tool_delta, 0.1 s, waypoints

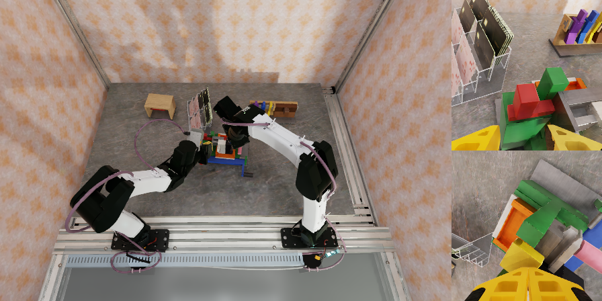R 39 795 509, -6 93 37, 39 36 -85, 0. L -78 831 504, 36 41 84, 93 -18 -32, 33. Camera 953, 1 87 49, 100 -1 0

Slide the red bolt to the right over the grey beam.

R494504526501500500500 L519503505498505499499
